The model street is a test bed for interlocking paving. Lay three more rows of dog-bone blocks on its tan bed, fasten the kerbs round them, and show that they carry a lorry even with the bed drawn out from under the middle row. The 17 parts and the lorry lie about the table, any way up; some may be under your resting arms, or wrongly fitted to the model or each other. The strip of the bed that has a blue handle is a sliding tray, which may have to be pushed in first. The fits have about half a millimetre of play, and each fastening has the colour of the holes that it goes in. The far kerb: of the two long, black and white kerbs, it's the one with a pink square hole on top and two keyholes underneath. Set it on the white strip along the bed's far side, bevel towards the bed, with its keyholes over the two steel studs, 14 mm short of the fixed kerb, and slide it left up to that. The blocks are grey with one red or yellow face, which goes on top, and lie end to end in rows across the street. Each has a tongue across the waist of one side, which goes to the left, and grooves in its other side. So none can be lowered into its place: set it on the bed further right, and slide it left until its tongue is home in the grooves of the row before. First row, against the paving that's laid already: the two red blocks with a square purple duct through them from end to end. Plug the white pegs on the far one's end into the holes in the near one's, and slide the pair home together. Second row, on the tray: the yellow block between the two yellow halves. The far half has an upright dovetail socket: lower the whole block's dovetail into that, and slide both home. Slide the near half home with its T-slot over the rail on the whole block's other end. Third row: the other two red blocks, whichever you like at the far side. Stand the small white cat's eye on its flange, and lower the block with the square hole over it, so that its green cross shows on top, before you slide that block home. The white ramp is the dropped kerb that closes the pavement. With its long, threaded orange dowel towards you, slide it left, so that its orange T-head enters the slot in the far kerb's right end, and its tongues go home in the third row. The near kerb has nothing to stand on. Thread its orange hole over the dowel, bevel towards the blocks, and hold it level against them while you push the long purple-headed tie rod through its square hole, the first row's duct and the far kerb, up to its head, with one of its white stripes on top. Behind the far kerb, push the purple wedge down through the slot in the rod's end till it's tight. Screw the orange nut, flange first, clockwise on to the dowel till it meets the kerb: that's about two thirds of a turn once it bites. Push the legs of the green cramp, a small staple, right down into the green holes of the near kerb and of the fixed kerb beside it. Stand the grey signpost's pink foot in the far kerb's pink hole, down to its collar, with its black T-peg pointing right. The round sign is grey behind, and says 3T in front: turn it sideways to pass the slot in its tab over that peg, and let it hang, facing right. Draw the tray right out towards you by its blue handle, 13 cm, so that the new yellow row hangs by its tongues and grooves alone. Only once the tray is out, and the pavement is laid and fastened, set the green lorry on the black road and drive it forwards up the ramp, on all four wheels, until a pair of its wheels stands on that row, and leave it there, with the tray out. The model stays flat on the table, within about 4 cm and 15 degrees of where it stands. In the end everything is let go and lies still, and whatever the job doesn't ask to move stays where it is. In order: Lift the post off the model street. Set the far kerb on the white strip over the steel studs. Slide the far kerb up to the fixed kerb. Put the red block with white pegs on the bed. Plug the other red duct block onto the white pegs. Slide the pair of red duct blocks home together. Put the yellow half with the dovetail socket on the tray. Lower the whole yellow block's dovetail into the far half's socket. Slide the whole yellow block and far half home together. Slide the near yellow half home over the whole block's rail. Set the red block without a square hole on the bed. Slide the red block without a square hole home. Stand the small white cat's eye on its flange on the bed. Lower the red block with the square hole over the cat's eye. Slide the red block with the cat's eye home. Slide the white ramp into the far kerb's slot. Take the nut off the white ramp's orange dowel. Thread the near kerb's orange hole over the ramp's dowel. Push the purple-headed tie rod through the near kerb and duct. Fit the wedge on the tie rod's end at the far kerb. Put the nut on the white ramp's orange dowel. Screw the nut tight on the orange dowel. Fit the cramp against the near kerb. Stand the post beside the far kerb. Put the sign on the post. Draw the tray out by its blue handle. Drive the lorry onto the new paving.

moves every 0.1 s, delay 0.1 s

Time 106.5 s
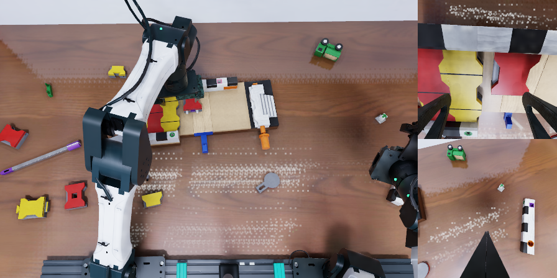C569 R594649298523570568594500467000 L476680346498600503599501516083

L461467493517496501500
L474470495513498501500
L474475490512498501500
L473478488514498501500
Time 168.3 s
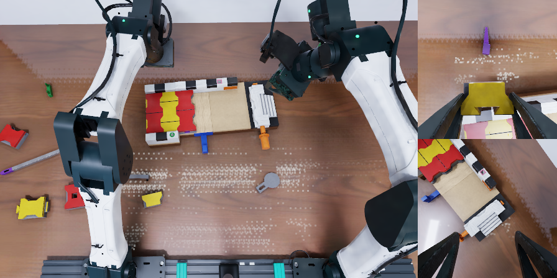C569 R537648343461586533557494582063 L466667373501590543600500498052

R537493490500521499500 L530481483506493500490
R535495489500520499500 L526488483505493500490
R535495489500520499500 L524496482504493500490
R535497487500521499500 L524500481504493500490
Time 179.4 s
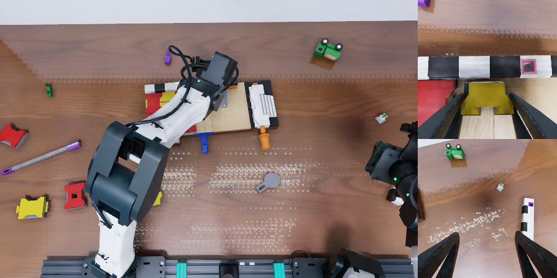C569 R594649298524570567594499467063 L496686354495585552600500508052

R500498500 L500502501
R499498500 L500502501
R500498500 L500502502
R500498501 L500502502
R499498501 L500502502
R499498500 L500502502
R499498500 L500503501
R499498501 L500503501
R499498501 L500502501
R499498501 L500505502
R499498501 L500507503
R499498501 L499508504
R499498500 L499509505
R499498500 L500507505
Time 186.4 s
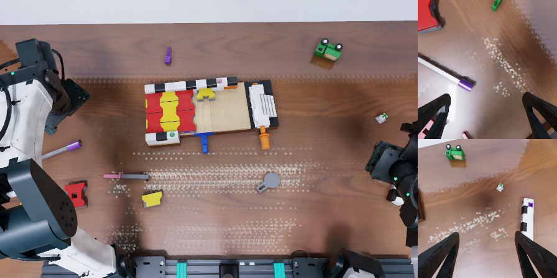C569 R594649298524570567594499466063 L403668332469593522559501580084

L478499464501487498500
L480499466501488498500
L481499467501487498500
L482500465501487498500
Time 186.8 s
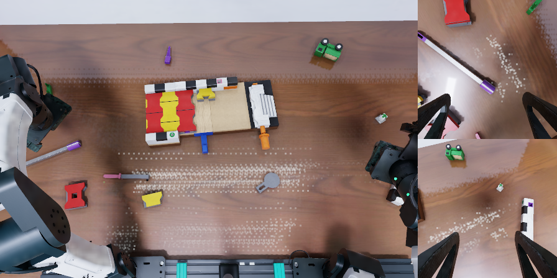C569 R594649298524570567594499466063 L394669322469594516548501588084

L485500466501487498500
L486501464502487498500
L487501463502486499500
L489501465502487499500
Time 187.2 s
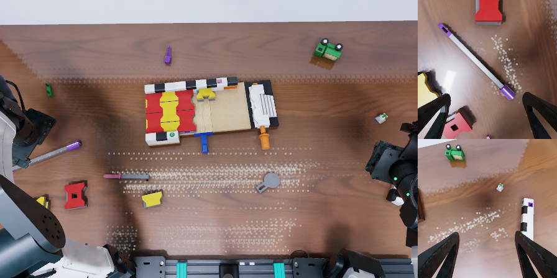C569 R594649298524570567594499466063 L386672311469595510536501593084

L490501464502487499500
L490502461502486498500
L492502463501487498500
L494502462501486498500
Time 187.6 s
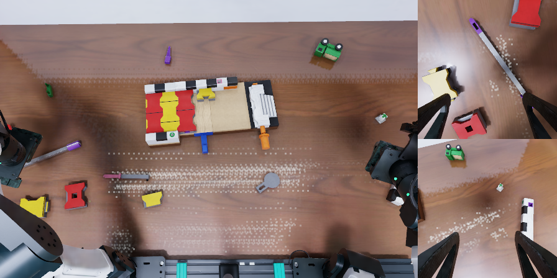C569 R594649298524570567594499466063 L380674299470595505522501598084

L497503463501486499500
L497503463502487499500
L500500475502491500500
L502500479502492500500
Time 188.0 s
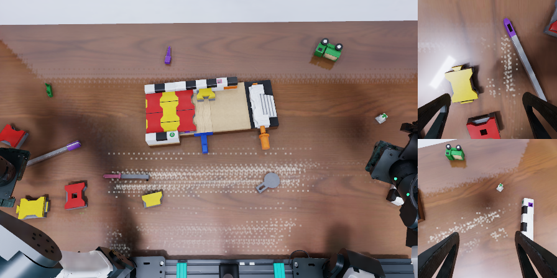C569 R594649298524570567594499466063 L377676288472596501508502600084

L504500482502493500500
L504500480502492499500
L505499483502493500500
L505499486502494500500
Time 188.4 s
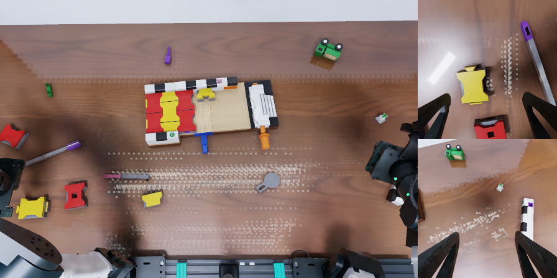C569 R594649298524570567594499466063 L376677282473596499502502600084

L506499487501495500500
L505499488501495500500
L505499488501495500500
L506499488501495500500
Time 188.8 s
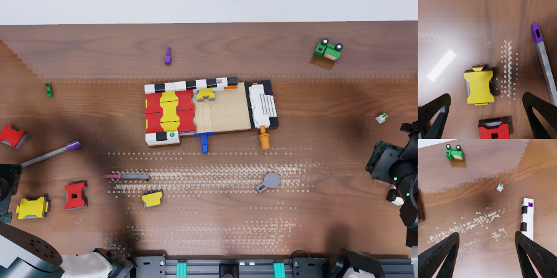C569 R594649298524570567594499466063 L375678279474597498498502600084

L506499490502495501500
L507498492502496501500
L507497495502497501500
L507497496
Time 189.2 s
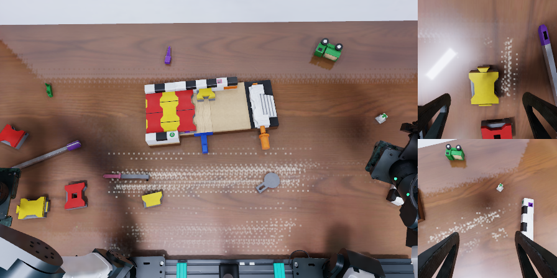C569 R594649298524570567594499466063 L375678277475597497495502600084

L506497497
L506498496
L506498496
L506497497
L507498497
L507497497
L507497497
L507498497
L507497497
L507497497
L507498497
L508498497
L508499498
L507498498
L507498498
L507498498
L507498498
L508498498
L508498498
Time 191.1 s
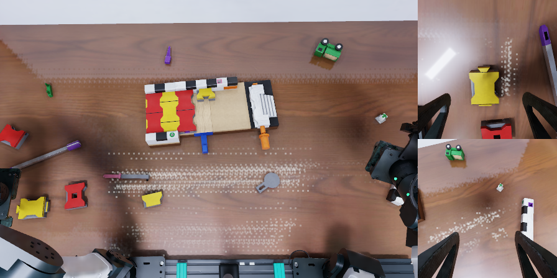C569 R594649298524570567594499466063 L375678277475597497494501600084

L506497499
L505498499
L505498499
L505498499
L505498499
L505498499
L505498499
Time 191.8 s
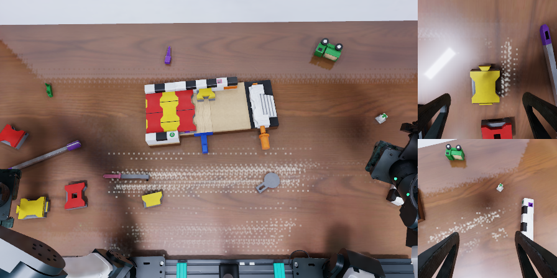C569 R594649298524570567594499466063 L376678276474597498493501600084

L504499500
L502500500
hold
hold
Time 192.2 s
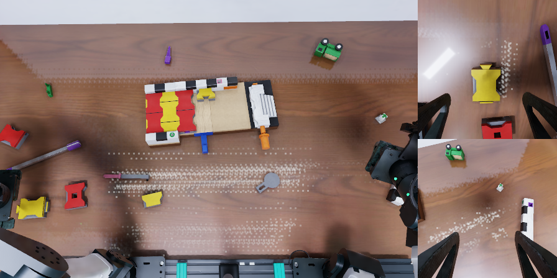C569 R594649298524570567594499466063 L376678276474596498492500600084

hold
L501504500
L501508500
L501510500
L501510500
L501511500
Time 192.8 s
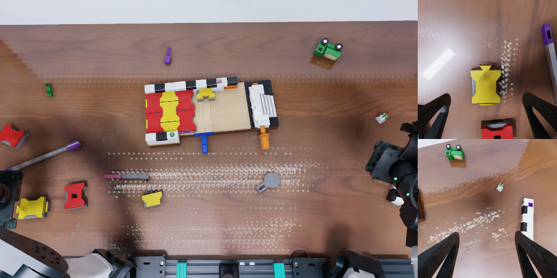C569 R594649298524570567594499466063 L376679276473596499492499600084

L501512500
L502511500
L502509500
L501508500
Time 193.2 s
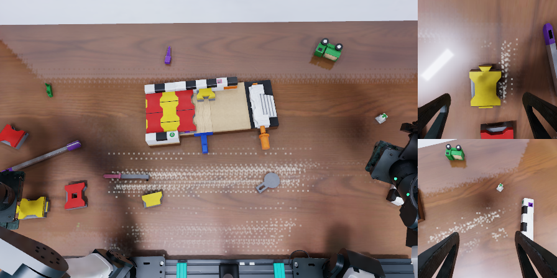C569 R594649298524570567594499466063 L376681276472596499492499600084

L501507500
L501507500498501498500
L502507500498501498500
L501507500498501498500
L501507500498501498500
L502507500498501498500
L502507500498501498500
L502507500498501498500
L501507500498501498500
L502507500498501498500
L501506500
L501506500
L501505500
L501505500
L501505500
L501505500
L501505500
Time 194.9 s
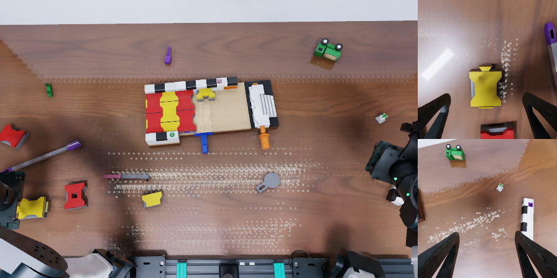C569 R594649298524570567594499466063 L376681276473596499492499600084

L501504500
L500502500
hold
hold
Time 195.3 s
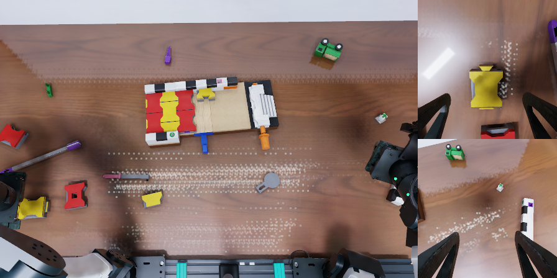C569 R594649298524570567594499466063 L376682276474596498492500600084

L498510500
L496519499499501502500
L498518498
L499518495
L496515496
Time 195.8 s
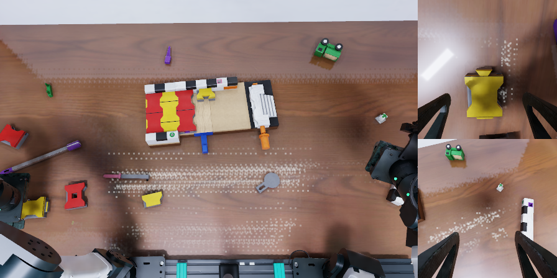C569 R594649298524570567594499466063 L376687276473596499492499600084

L496514496498500501500
L497513494
L496510495
L496510494
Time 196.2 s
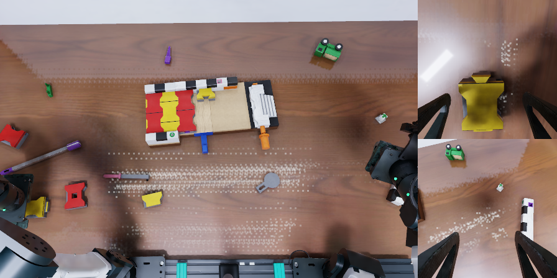C569 R594649298524570567594499466063 L375692277472596499493499600084

L497507494
L497507494
L496507494
L495509494
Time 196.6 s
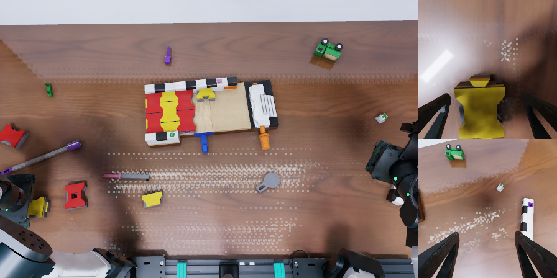C569 R594649298524570567594499466063 L374694277472596499494499600084

L496507493
L497504493
L497501493
L497501493
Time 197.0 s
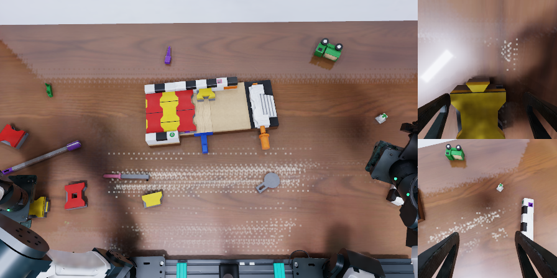C569 R594649298524570567594499466063 L374696277472596499494499600084

L496501493
L496501493
L496501493
L497501493
L497501493
L498501494
L498500496
L498500496
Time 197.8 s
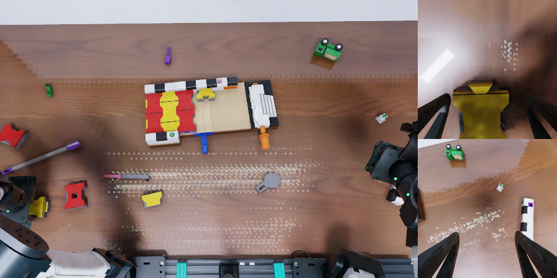C569 R594649298524570567594499466063 L374696277472596499494500600084

L498500497
L498500497
L498500497
L498500497
L499500497
L499500498
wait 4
L499500499499500501460
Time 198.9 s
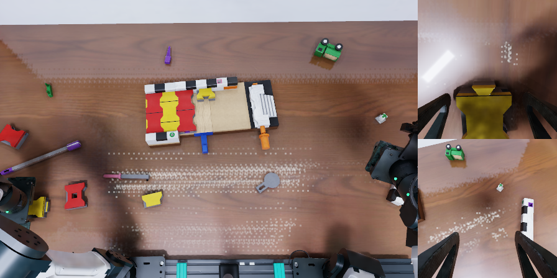C569 R594649298524570567594499466063 L374696276472596498493500600084

L500500499499500501460
L500500499499500500460
L500500499500500500460
L500500499500500500460
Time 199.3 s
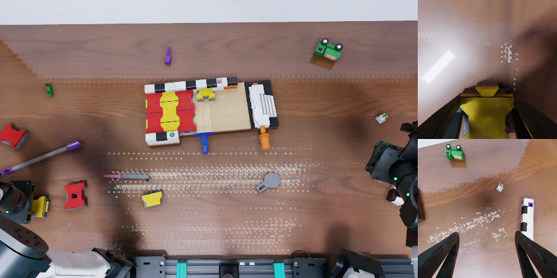C569 R594649298524570567594499466063 L373696276471596497493501600052

L500500499500500500460
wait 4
L501483500
L502466501
L501454518501506501490
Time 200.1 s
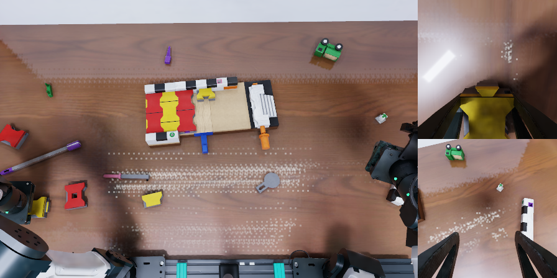C569 R594649298524570567594499466063 L375696274474597495493503600052

L492445541505510507490
L493452554506514508490
L502463555505515506490
L506471551504515504490
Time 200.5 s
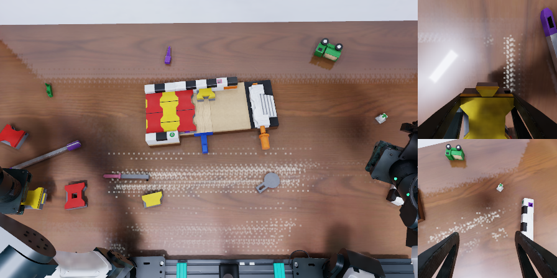C569 R594649298524570567594499466063 L376685282474597497503504600052

L509476550504514503490
L512480550503515502490
L515481549503514501490
L518481549503514501490
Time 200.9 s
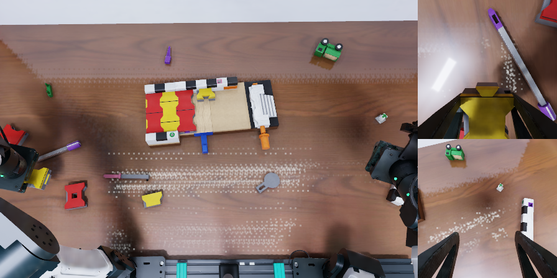C569 R594649298524570567594499466063 L380680296472596502518503598052

L520480549504514501490
L523481548504515501490
L525481546503515500490
L528482545503514500490
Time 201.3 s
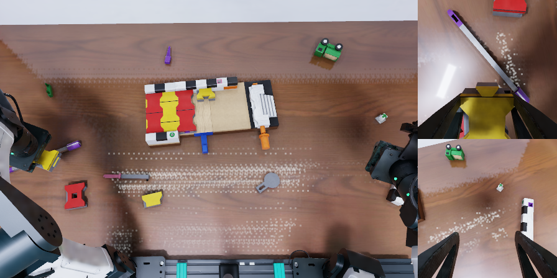C569 R594649298524570567594499466063 L386677308472596506532503595052

L529482545504514500490
L532482543504514500490
L534482541504514499490
L535483540503514499490
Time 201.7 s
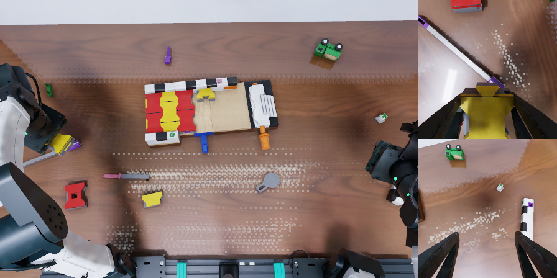C569 R594649298524570567594499466063 L395674319473596510546503589052

L537484539503514499490
L539485538503514499490
L540485535504514499490
L541486534504514499490
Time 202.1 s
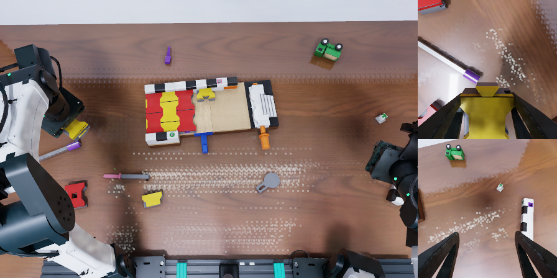C569 R594649298524570567594499466063 L406671329475596514558503581052

L543487533503514498490
L541489530503513498490
L543490529503513498490
L545490528503513498490
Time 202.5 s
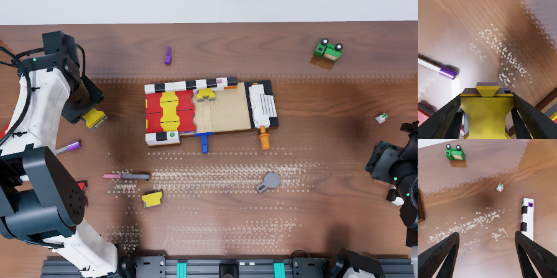C569 R594649298524570567594499466063 L417670337478596517569503573052

L542490526503512498490
L544491524503512498490
L545492522502512498490
L543492520502511498490
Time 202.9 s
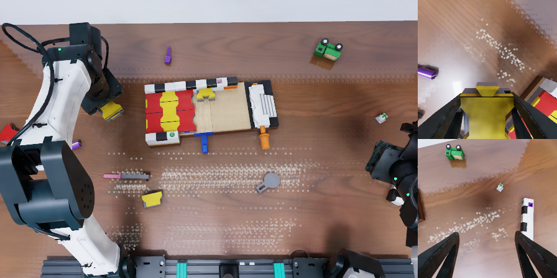C569 R594649298524570567594499466063 L429670343480596520577503564052

L546493519503512498490
L548493518503512498490
L545492516503511498490
L547493515503512498490
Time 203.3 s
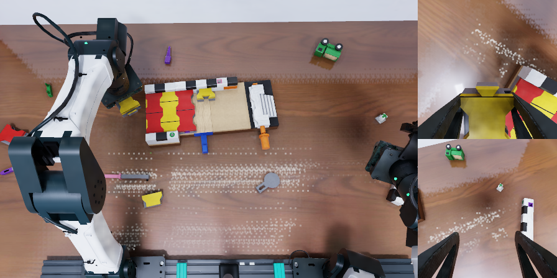C569 R594649298524570567594499466063 L441671347483596522584503554052

L549493514502512497490
L546493512502511497490
L549493511502512497490
L551493509502512497490
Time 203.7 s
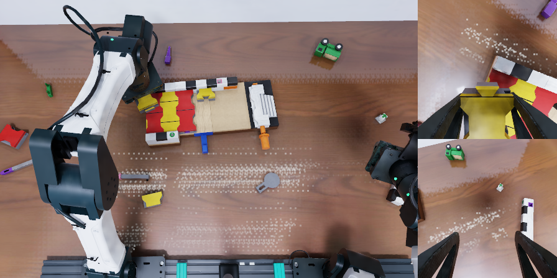C569 R594649298524570567594499466063 L453672349486596524589502545052

L548493508502511498490
L550494505502512497490
L551494504501512497490
L548494504502511497490
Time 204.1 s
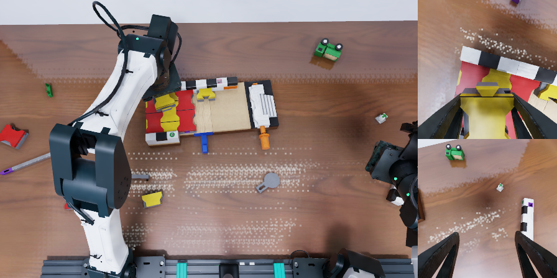C569 R594649298524570567594499466063 L466672350488596525594503534052

L550494502502511497490
L552495500502512497490
L549494501502511497490
L546495499501510497490
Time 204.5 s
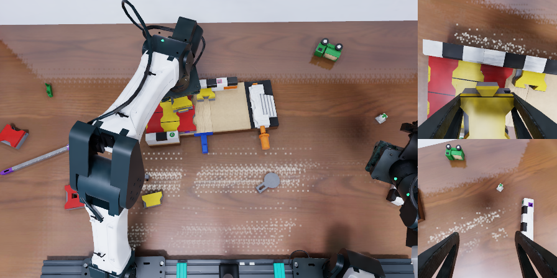C569 R594649298524570567594499466063 L479673350491596526597502524052

L541496498501509497490
L537497497501508497490
L534496498501507497490
L528495500502506497490
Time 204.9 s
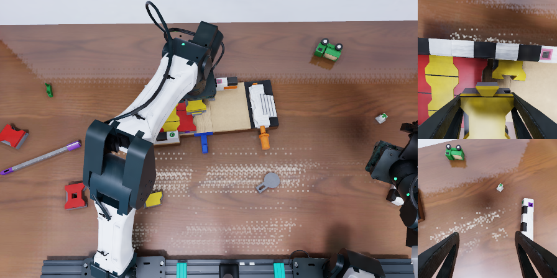C569 R594649298524570567594499466063 L488675348493596526599503516052

L523497501502505497490
L519499501502504497490
L517502501501503497490
L517505499500503497490
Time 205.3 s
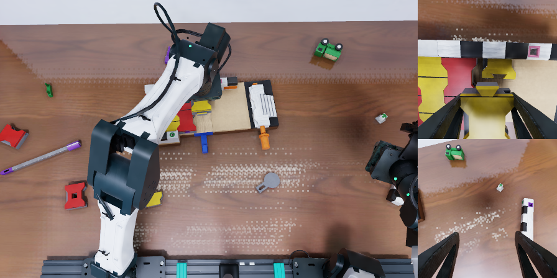C569 R594649298524570567594499466063 L491675349495596528599502513052

L516509497500503498490
L516510496499503498490
L515509494499503499490
L514505495499503498490
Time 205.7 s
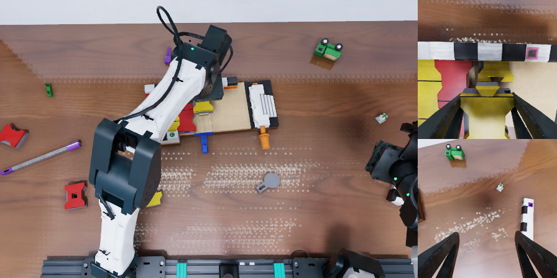C569 R594649298524570567594499466063 L493677349496596528599501512052

L513503495499502498490
L512501496
L512501496
L512501496
L512501496
L513500496
L512500497
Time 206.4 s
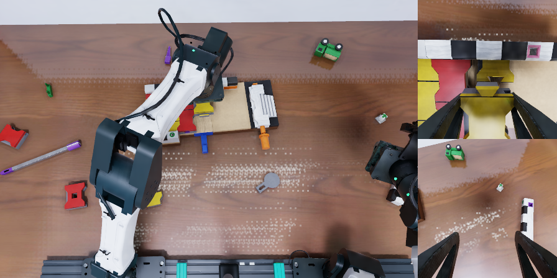C569 R594649298524570567594499466063 L493678349496596528599501512052

L511500497
L509500498
L508500498
L508500498
L508500498
L508500498
L508500498
L508500499
